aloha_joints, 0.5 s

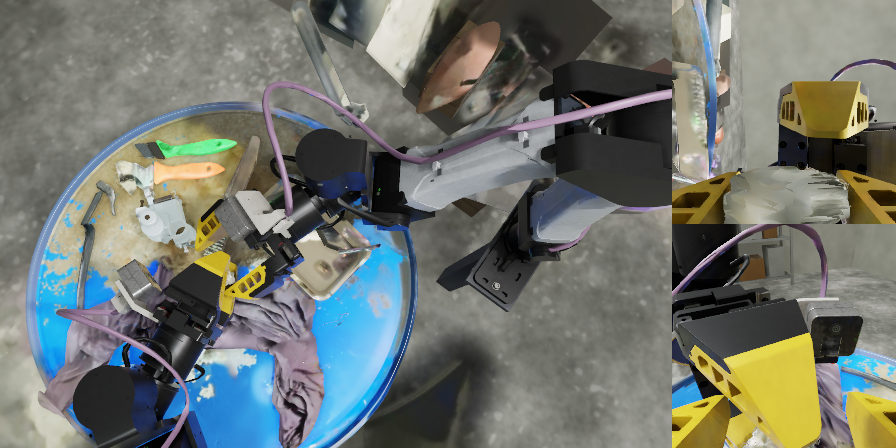R joints 32 97 40 48 -39 -5, 310 10 179, 31 94 -12, 95 -31 -1, 60. L joints -27 103 39 59 53 -87, 309 7 164, 17 -98 -6, 4 -6 100, 48. Camera 164 10 742, 12 -22 -97, -79 -61 4
[-0.464, 1.803, 0.677, 1.022, 0.929, -1.512, 0.51, 0.563, 1.686, 0.690, 0.844, -0.684, -0.090, 0.63]

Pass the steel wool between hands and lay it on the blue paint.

[-0.332, 1.657, 0.609, 0.772, 1.055, -1.305, 0.47, 0.457, 1.523, 0.579, 0.743, -0.768, -0.119, 0.63]
